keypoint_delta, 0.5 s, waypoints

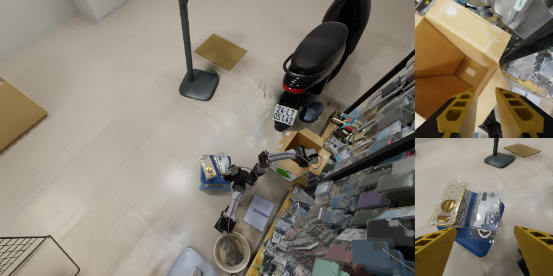R 177 1562 436, -36 58 73, 90 1 43, 94. L 737 1495 478, 48 88 -5, -9 -1 -100, 28. Camera 1801, 0 91 42, 100 0 0

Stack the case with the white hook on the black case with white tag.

R501492495498502498507503500 L500500500500500495501500504
